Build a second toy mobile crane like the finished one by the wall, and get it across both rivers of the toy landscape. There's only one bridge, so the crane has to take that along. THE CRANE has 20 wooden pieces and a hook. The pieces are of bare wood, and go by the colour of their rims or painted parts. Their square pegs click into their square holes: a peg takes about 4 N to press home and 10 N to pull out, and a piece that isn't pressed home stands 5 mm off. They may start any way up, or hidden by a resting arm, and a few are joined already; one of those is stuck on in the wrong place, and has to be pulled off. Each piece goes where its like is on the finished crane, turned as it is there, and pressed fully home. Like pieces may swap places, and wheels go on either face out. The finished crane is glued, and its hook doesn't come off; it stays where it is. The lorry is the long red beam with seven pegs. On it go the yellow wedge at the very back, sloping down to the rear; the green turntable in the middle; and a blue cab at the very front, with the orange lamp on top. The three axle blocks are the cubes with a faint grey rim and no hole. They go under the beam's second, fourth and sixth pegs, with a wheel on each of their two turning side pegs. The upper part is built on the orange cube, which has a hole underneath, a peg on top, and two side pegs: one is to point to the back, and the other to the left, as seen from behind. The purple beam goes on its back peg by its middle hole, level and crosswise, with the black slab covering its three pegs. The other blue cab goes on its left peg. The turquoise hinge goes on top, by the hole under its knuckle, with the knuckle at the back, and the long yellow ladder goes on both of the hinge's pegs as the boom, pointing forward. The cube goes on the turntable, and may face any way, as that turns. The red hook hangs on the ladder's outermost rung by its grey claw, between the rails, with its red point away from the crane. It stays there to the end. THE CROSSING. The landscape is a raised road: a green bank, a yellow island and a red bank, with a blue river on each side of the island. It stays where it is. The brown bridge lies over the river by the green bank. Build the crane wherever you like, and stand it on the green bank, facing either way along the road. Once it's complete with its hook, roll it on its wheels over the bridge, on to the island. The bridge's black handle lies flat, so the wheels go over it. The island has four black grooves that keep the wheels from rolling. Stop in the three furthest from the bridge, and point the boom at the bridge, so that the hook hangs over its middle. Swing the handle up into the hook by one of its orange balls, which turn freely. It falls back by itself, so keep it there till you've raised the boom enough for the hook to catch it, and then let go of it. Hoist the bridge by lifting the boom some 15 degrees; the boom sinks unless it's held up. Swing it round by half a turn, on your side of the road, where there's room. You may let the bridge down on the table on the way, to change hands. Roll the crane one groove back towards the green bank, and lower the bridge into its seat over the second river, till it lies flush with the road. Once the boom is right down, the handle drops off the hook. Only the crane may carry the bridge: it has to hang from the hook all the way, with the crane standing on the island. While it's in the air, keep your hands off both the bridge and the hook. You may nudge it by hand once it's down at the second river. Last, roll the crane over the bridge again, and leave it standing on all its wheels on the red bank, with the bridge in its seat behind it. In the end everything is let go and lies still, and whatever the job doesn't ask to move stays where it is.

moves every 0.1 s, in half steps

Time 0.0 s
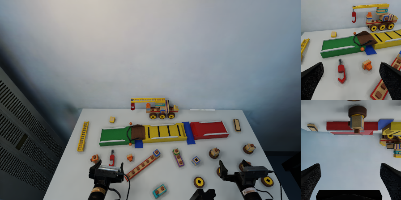C547 R591686318499529596400502499100 L449687317508537593599506489099

L507484504496502496462
L516468507490504490462
L531448517475504483477
L544436524462504476495
L558438538455502475500
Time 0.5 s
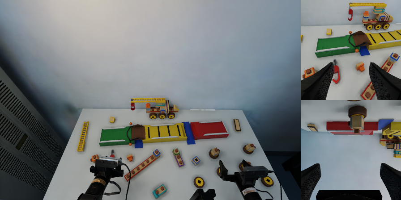C547 R591686318499529596400502499100 L454679319514549586599496487062

L567446544452500475500
L550466532466496483500
L552474541466490492500
L564478555463488494500
L589484569459486496500
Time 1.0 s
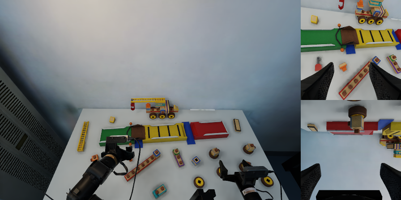C547 R591686318499529596400502499100 L467672329518570569598482493062

L603492572460484497500
L613510568465480502500
L619522562469480506500
L623538552475478509500
L625546545480478511500
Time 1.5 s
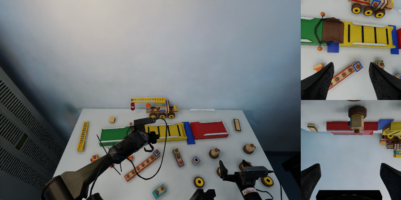C547 R591686318499529596400502499100 L493676343509585551598484509062

L623558532486478514500
L622566522489478514500
L617574510494478514500
L615578501497478514500
L607584491501478516500
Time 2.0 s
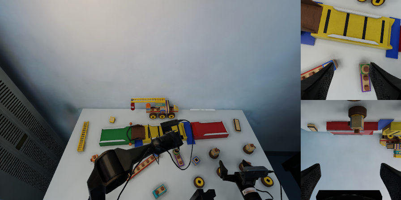C547 R591686318499529596400502499100 L519692346495589545597494524062

L602588483504478516500
L575572481507482513500
L552552484507488510500
L524524493506492506500
L510506499503496503500
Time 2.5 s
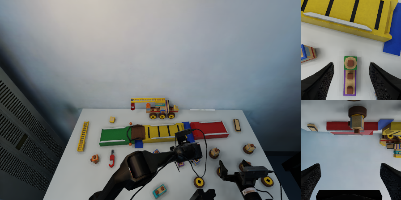C547 R591686318499529596400502499100 L533705343485587546595499532062

hold
L499496501
L497498500
L497498500
L497498500
L497498500
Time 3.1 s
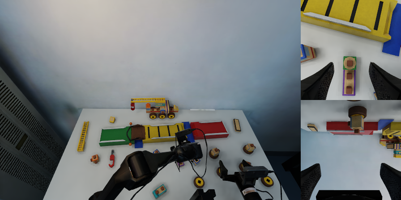C547 R591686318499529596400502499100 L533705343485587547595499532062

hold
hold
hold
hold
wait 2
L500508497
